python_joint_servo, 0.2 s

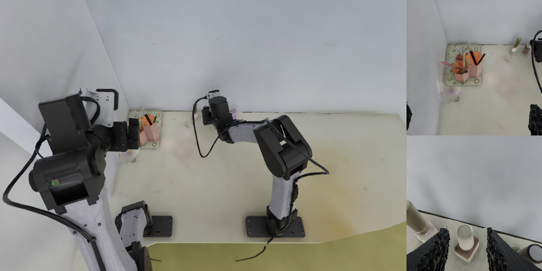R joints 30 111 59 21 12 8, 466 -2 91, 83 23 -51, 27 -96 -1, 33. L joints 19 52 98 -87 15 13, 169 244 394, 78 0 -63, -1 -100 -1, 94. Camera -141 44 856, 52 -2 -85, 0 -100 3
right.servo_j([0.529, 1.939, 1.029, 0.368, 0.206, 0.140])
right.gripper.move(0.033)
left.servo_j([0.332, 0.903, 1.710, -1.511, 0.263, 0.221])
left.gripper.move(0.094)

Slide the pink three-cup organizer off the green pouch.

right.servo_j([0.525, 1.822, 0.952, 0.308, 0.062, 0.052])
right.gripper.move(0.034)
